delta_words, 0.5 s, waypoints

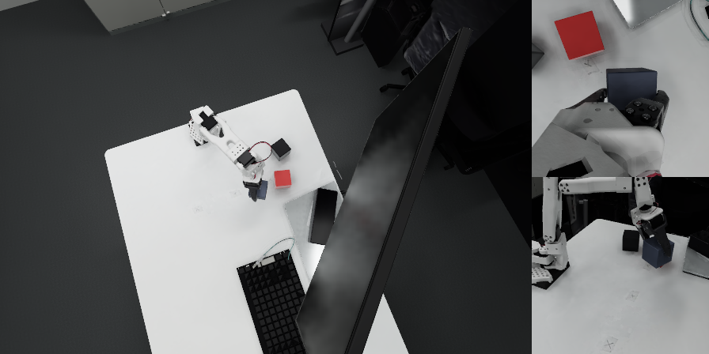R -23 774 144, 16 97 -17, -18 -14 -97, 56. Camera 871, 0 98 21, 100 0 0

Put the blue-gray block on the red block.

R right 52 up 11 away 26 ccw 10 close 41
